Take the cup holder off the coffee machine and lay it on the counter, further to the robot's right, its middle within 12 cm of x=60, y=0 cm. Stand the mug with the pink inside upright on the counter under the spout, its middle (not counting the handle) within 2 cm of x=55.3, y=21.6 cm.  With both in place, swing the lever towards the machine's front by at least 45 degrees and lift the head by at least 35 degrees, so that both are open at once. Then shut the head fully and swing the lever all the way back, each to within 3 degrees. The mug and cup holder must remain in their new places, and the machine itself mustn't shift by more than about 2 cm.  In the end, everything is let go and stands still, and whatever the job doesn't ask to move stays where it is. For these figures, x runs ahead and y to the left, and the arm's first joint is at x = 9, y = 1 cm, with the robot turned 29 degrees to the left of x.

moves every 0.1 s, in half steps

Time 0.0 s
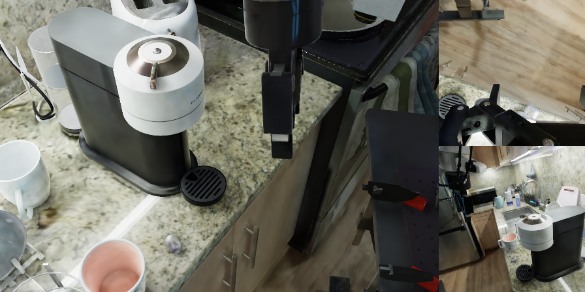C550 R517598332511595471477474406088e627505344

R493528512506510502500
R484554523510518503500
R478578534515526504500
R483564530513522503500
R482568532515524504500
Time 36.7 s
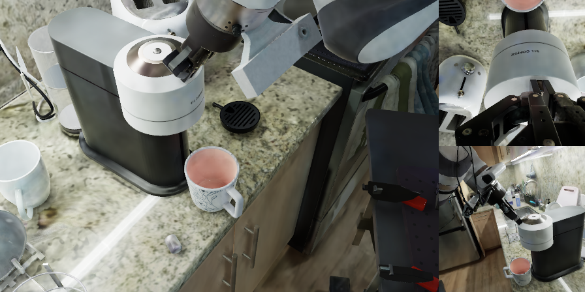C550 R486610377464588532434501425009e614505347

R489426520471488466491
R478408521470494461491
R468406523468496459491
R464412525468496457491
R460422527467498455491
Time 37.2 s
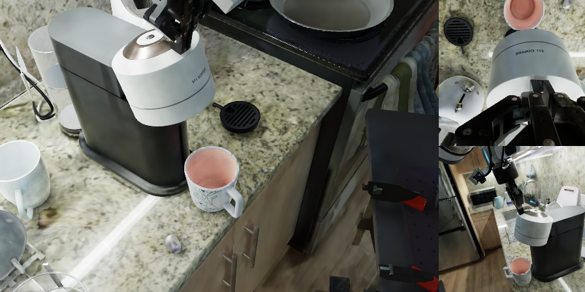C550 R484599380488599510438500421009e606506350

R456426529467498455492
R457436527467498455492
R457444527467498455492
R465460521477498468492
R472472516487498482492
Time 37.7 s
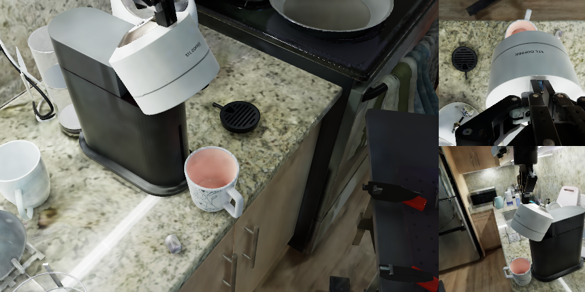C550 R480592383514599490438501421009e585512352

R477482512495498491492
R481486511
R484488510
R484488510
R484490510
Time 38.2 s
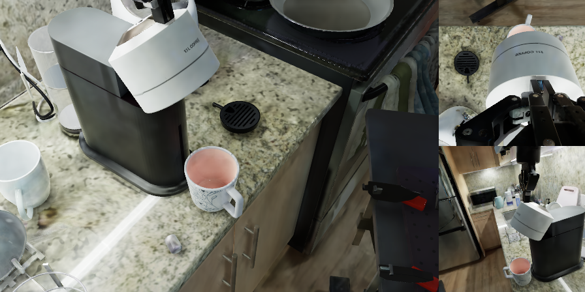C550 R480591383517598489438502421009e582514352

R484490510
R484490510
R484490510
R484490510
R484490510
R485490509
R485490509
R485490509
R500512497507498513492
R517532485514498521492
R517534485514498521492
R523550480522500530492
R527562476528500538492
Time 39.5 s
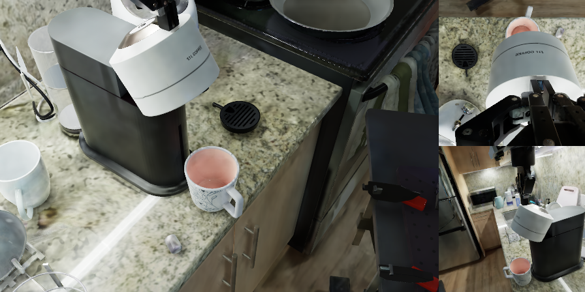C550 R482594382508600495439501421009e590510351

R530576475533500545492
R530586475537498550492
R525592482536498552492
R520594485536496552492
R512588494532496549492
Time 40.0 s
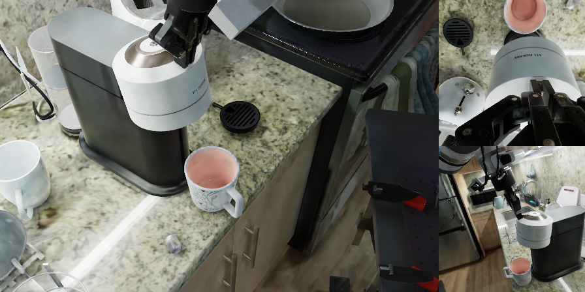C550 R486605378484598515438502422009e608505349

R506578499529496544491
R500552503519498533491
R499538504511498522491
R496538499507514513491
R489536494508530512491
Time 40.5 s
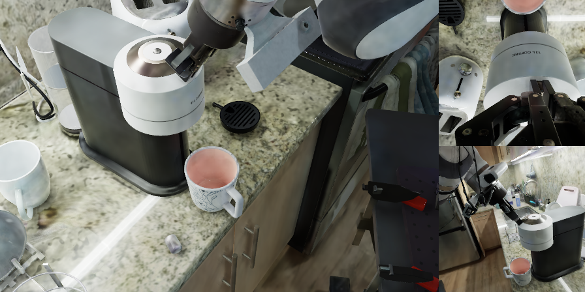C550 R486611377464588530436500423009e614505348

R485532490507544508491
R480530487503550503491
R478526485503554497491
R476522486502556494491
R474520487502556494491
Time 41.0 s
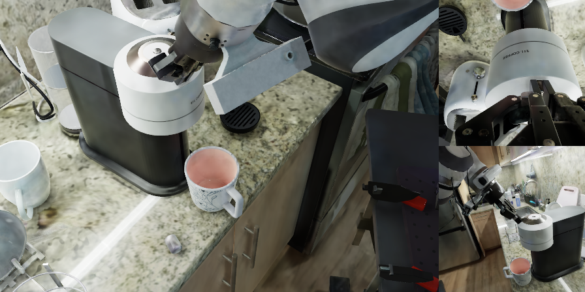C550 R484610376468586539420498440009e610505346

R500500500500500500491
R500500500500500500491
R502500501499492502491
hold
hold
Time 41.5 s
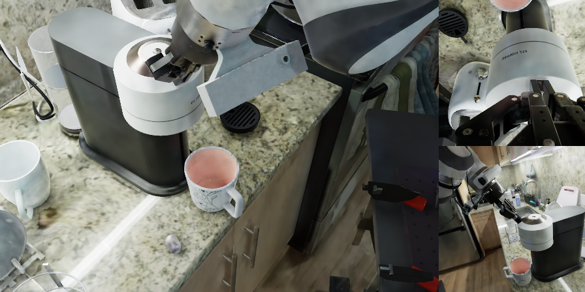C550 R483610375470586540419499442009e609505346

hold
R494504498500510500492
R488508496500526500492
R482508491501542498492
R476508488500552497492
R473508489501554496492
R472508490499556494492
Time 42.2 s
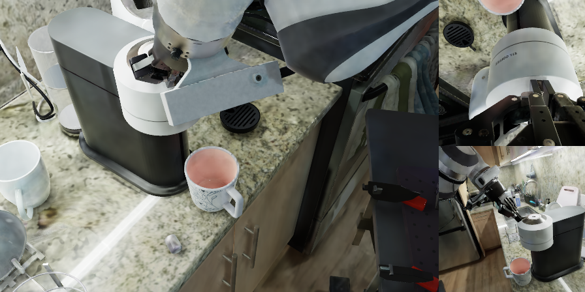C550 R481610374479586546407498463009e603506346

R472508493499554494492
R475506496498550493492
R478506498499542494492
R480506499498540496492
R480506499499540494492
